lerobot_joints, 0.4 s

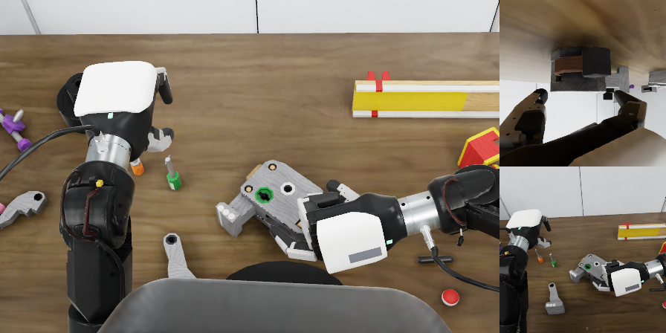R joints -50 -38 77 12 -112 3 -53, 416 -33 57, 67 55 -50, -64 77 0, 90, tips -5 82 187, -4 192 181, -14 122 115, -33 124 111, -52 127 109. L joints -17 -3 4 -23 85 9 -54, 512 148 159, 40 -30 -86, 91 0 42, 32, tips 9 116 181, 8 167 177, 17 123 114, 36 124 110, 55 127 108. Camera -5 -6 864, 52 5 -85, 0 -100 -6
{"right_j1.pos": -49.8, "right_j2.pos": -38.1, "right_j3.pos": 76.8, "right_j4.pos": 11.5, "right_j5.pos": -111.9, "right_j6.pos": 3.0, "right_j7.pos": -53.0, "right_grip.pos": 86, "right_thumb_x.pos": -5.0, "right_thumb_y.pos": 82.3, "right_thumb_z.pos": 186.9, "right_index_x.pos": -4.2, "right_index_y.pos": 191.6, "right_index_z.pos": 181.2, "right_middle_x.pos": -14.1, "right_middle_y.pos": 122.2, "right_middle_z.pos": 114.7, "right_ring_x.pos": -33.3, "right_ring_y.pos": 124.1, "right_ring_z.pos": 111.3, "right_little_x.pos": -52.2, "right_little_y.pos": 127.4, "right_little_z.pos": 108.8, "left_j1.pos": -16.8, "left_j2.pos": -2.7, "left_j3.pos": 3.9, "left_j4.pos": -22.9, "left_j5.pos": 85.4, "left_j6.pos": 8.7, "left_j7.pos": -54.5, "left_grip.pos": 31, "left_thumb_x.pos": 9.4, "left_thumb_y.pos": 115.7, "left_thumb_z.pos": 181.0, "left_index_x.pos": 7.6, "left_index_y.pos": 167.3, "left_index_z.pos": 176.8, "left_middle_x.pos": 17.2, "left_middle_y.pos": 123.4, "left_middle_z.pos": 114.3, "left_ring_x.pos": 35.6, "left_ring_y.pos": 123.9, "left_ring_z.pos": 110.3, "left_little_x.pos": 54.9, "left_little_y.pos": 127.1, "left_little_z.pos": 107.5}

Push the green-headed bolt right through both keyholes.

{"right_j1.pos": -49.8, "right_j2.pos": -38.1, "right_j3.pos": 76.8, "right_j4.pos": 11.5, "right_j5.pos": -111.9, "right_j6.pos": 3.0, "right_j7.pos": -53.0, "right_grip.pos": 92, "right_thumb_x.pos": -5.0, "right_thumb_y.pos": 82.4, "right_thumb_z.pos": 186.9, "right_index_x.pos": -4.2, "right_index_y.pos": 191.6, "right_index_z.pos": 181.2, "right_middle_x.pos": -14.1, "right_middle_y.pos": 122.2, "right_middle_z.pos": 114.7, "right_ring_x.pos": -33.3, "right_ring_y.pos": 124.1, "right_ring_z.pos": 111.3, "right_little_x.pos": -52.2, "right_little_y.pos": 127.4, "right_little_z.pos": 108.8, "left_j1.pos": -8.5, "left_j2.pos": -1.1, "left_j3.pos": -4.4, "left_j4.pos": -23.1, "left_j5.pos": 94.4, "left_j6.pos": 2.6, "left_j7.pos": -37.6, "left_grip.pos": 30, "left_thumb_x.pos": 9.4, "left_thumb_y.pos": 115.7, "left_thumb_z.pos": 181.0, "left_index_x.pos": 7.6, "left_index_y.pos": 167.3, "left_index_z.pos": 176.8, "left_middle_x.pos": 17.1, "left_middle_y.pos": 123.4, "left_middle_z.pos": 114.3, "left_ring_x.pos": 35.6, "left_ring_y.pos": 123.9, "left_ring_z.pos": 110.3, "left_little_x.pos": 54.9, "left_little_y.pos": 127.1, "left_little_z.pos": 107.5}
